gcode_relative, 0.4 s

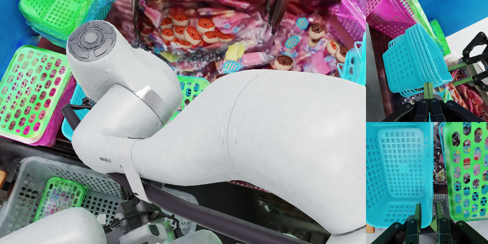R 304 155 144, -2 2 -100, -11 -99 -1, 26. L 228 152 97, 86 50 -10, 29 -32 90, 0. Camera 68 -4 954, 29 3 -96, 12 -99 0

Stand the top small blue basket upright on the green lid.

T1 G91 G1 X0.0 Y0.0 Z0.0 A0.0 B0.0 C0.0 S26.0
T2 G91 G1 X0.0 Y-0.4 Z0.0 A-0.1 B-0.1 C0.1 S0.2
